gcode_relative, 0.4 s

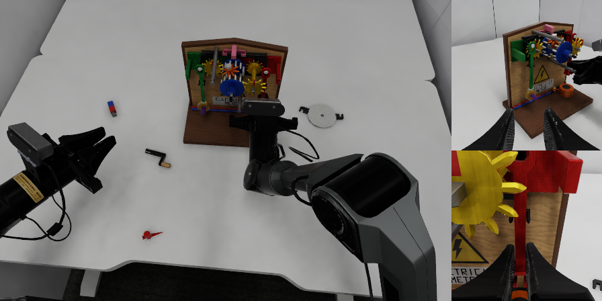R 493 -78 120, 99 4 -16, 5 -100 1, 7. L 296 203 219, 83 -54 -17, -55 -84 0, 22. Camera 16 -43 702, 50 5 -87, 10 -99 0

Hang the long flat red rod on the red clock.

T1 G91 G1 X0.0 Y0.0 Z0.0 A0.0 B0.0 C0.0 S22.4
T2 G91 G1 X0.0 Y0.0 Z0.0 A0.0 B0.0 C0.0 S22.9
